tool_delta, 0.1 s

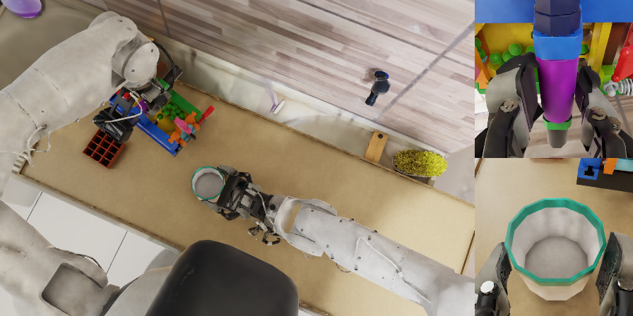R -58 963 142, -87 28 40, 42 2 91, 77. L -186 889 320, -1 100 0, -78 -1 62, 29. Camera 1060, 0 98 21, 100 0 0

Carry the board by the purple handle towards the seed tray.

R493500505502502498460 L500500500500500500471
